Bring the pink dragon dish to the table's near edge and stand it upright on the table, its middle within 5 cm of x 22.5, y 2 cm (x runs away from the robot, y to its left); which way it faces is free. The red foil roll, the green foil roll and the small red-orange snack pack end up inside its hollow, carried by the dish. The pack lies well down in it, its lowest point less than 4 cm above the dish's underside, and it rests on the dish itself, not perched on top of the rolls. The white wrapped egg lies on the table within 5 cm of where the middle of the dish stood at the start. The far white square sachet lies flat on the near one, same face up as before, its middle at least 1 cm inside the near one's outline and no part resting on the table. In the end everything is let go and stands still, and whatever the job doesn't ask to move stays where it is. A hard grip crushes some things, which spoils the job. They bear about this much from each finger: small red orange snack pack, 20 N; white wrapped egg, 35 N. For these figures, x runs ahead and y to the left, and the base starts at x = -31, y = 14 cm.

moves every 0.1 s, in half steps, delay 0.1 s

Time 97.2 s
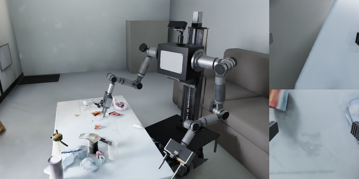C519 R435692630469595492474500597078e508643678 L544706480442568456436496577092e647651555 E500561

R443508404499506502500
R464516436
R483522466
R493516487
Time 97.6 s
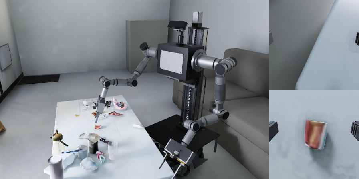C519 R423694609468595492478500598078e497632664 L544706480442568456436496577092e648651555 E500561

R500504497
hold
hold
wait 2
R505520504500506500478
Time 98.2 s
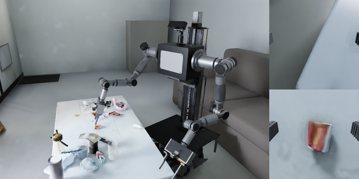C519 R423696608468595493478500598078e497631663 L545706480442568456436496577092e648651555 E500561

R510536510500514500478
R513556513500516500488
R514570511500518500500
R509556507501510498500
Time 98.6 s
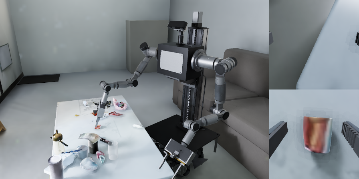C519 R424702610468594495487501599059e498632664 L545706480442568456436496577092e648651555 E500561

R502536501
R500518500500500500460
R500504500500500500460
R499502502500500500460
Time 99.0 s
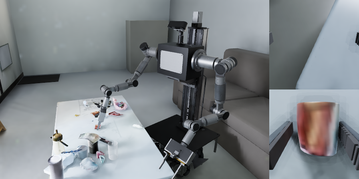C519 R426711610468595497491500600042e499632664 L545706480442568456436496577092e648651555 E500561

R499502502500500500462
R500502500500500500463
R500502500500500500463
R500484503
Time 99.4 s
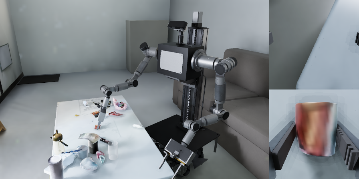C519 R426711610468595497491500600038e499633664 L545706480442568456436496577092e648651555 E500561

R503470505
R512442520
R520416536
R537436570500492500490
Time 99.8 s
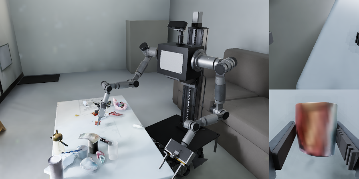C519 R427701614468595497491500600038e502635667 L545706480442568456436496577092e648651555 E500561

R553458598500486500490
R561482613501486498490
R560492614500486500490
R562494615500486500490
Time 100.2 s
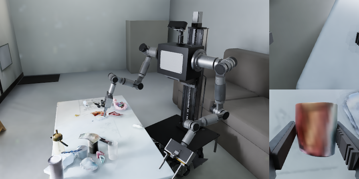C519 R438692634468594493481500598038e512644680 L545706479442568456436496577092e648651555 E500561

R560494617500488500490
R562496615501488498490
R560494614501486498490
R560494614500486500490
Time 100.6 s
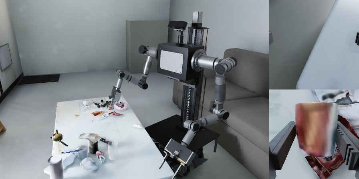C519 R451689658469595490471501596038e524650702 L545706480442568456436496577092e648651555 E500561

R560492617502486501490
R562498615503488500490
R560502614501490498490
R556506603501494498490
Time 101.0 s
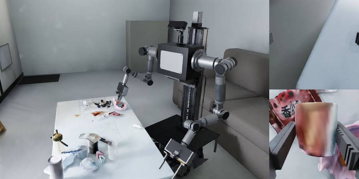C519 R464688683470594487461500592038e539647725 L545706480442568456436496577092e648651555 E500561

R554510596
R537510565
R523508541
R511504519
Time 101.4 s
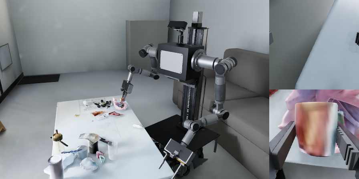C519 R472689700470595488460500592038e554638740 L544706480442568456436496577092e648651555 E500561

R503502505
hold
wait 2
R495512496
R492524494
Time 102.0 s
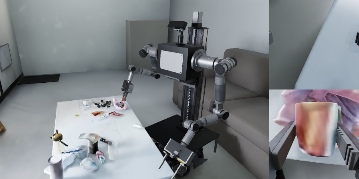C519 R473690702470595487460500592038e556636741 L544706480442568456436496577092e647651555 E500561

R489540494
R485550490500502500490
R486546492
R488540493
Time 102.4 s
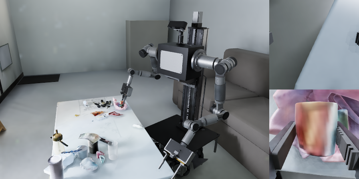C519 R471697701470595488461500592038e556637739 L544706480442568456436496577092e647651555 E500561

R491532495
R492526497
R496514499500500500514
R498504499500500500512
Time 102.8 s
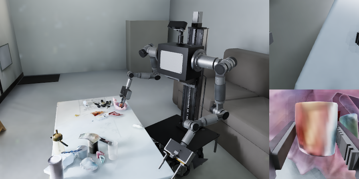C519 R469704700470595488461500592039e556638737 L544706480442568456436496577092e647651555 E500561

R500502500500500500509
hold
hold
hold
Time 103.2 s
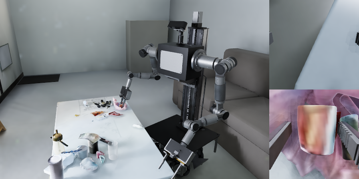C519 R469705700470595488461500592050e556638737 L544706480442568456436496577092e647651555 E500561

R504488501
R508474503
R515442507
R523416510
R515408507500500500540
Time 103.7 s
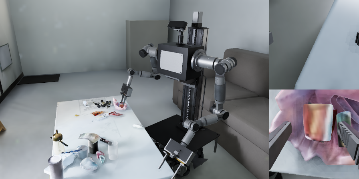C519 R471695700470595487461500592050e555638739 L544706480442568456436496577092e647651555 E500561

R505406504500500500540
R499432502500500500531
R494460498499500502518
R496482499499500502505
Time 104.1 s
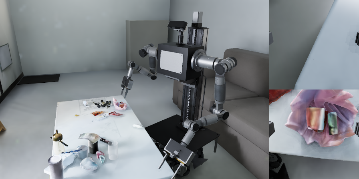C519 R473678701470595487461500592089e548639741 L544706480442568456436496577092e647651555 E500561

hold
hold
hold
hold
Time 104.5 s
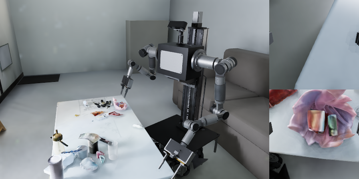C519 R472677701470594487461501592091e546639741 L544706480442568456436496577092e647651555 E500561

hold
hold
hold
hold
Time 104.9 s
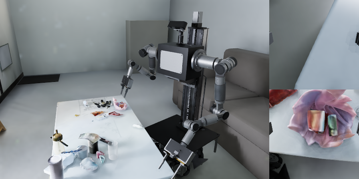C519 R472677701470594487461501592091e546639741 L544706480442568456436496577092e647651555 E500561

hold
hold
hold
hold
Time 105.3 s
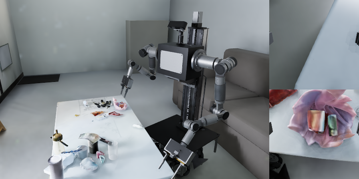C519 R472677701470594487461501592091e546639741 L544706480442568456436496577092e647651555 E500561

hold
hold
hold
hold
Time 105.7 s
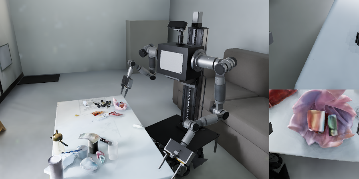C519 R472677701470594487461501592091e546639741 L544706480442568456436496577092e647651555 E500561

done
